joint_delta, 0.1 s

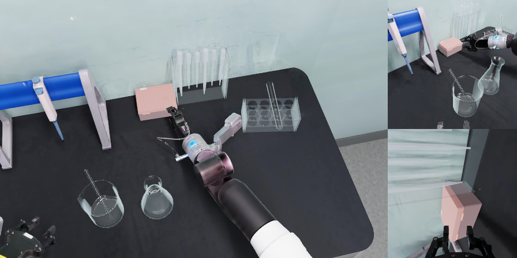R joints 43 7 -39 -47 121 -6 -13, 703 -59 69, 88 28 -39, -37 -12 -92, 29. L joints 38 62 -26 -124 -53 30 -18, 394 265 187, 69 -48 -55, -57 -82 0, 35. Camera 88 -24 1103, 48 -7 -88, -15 -99 0

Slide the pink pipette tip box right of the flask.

R538466499588499519532501 L500500500500500500500501
